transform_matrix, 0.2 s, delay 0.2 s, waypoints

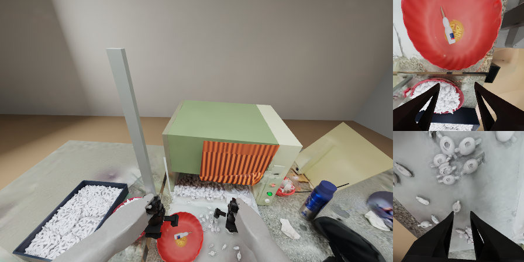R 537 -143 38, 1 1 -100, 94 -33 0, 34. L 471 242 152, 0 0 -100, -100 0 0, 70. Base. Camera 152 60 912, 85 1 -53, 2 -100 2
right matrix: 0.335 0.942 0.005 0.537 0.942 -0.335 0.008 -0.143 0.009 0.002 -1.000 0.038; gripper: 0.034
left matrix: -0.002 -1.000 0.000 0.471 -1.000 0.002 0.005 0.242 -0.005 0.000 -1.000 0.152; gripper: 0.070
base: 0.000 0.000 0.000

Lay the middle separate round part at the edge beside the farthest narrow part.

right matrix: 0.335 0.942 0.000 0.536 0.942 -0.335 0.009 -0.143 0.009 -0.003 -1.000 0.037; gripper: 0.035
left matrix: -0.002 -1.000 0.001 0.471 -1.000 0.002 0.005 0.242 -0.005 -0.001 -1.000 0.153
base: -0.001 0.000 0.000
